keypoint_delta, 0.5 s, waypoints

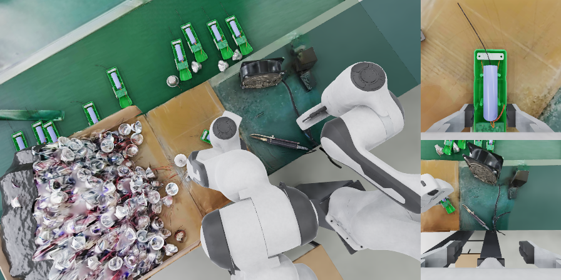R 320 951 226, 1 100 -3, 86 0 50, 78. L 32 1220 174, 0 100 -1, 41 0 91, 39. Camera 1248, -1 99 15, 100 1 0

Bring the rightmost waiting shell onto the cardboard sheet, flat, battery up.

R500500500504500502496500498 L500500495497499496501499507
